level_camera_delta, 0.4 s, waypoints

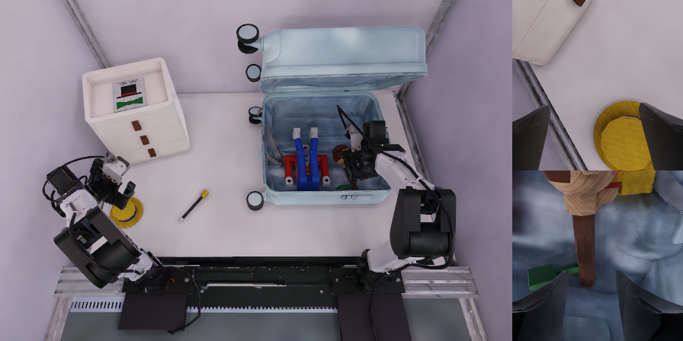R 296 886 512, -3 89 45, 97 -9 23, 45. L -468 856 481, 26 57 78, 80 33 -51, 85. Camera 971, -3 85 52, 100 4 0

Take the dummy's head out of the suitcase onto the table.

R500500500500500500501 L480563433470463471499
